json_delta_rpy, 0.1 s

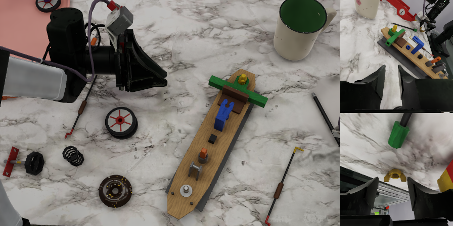R 126 -380 28, -3 -1 -100, 67 -74 -2, 63. L 356 63 99, 8 -99 -10, -88 -11 45, 26. Camera 1 -1 697, 41 6 -91, 4 -100 -5

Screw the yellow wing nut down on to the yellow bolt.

{"right": {"position": {"x": 0.1, "y": -0.1, "z": -0.6}}, "left": {"grip": 0.28}}
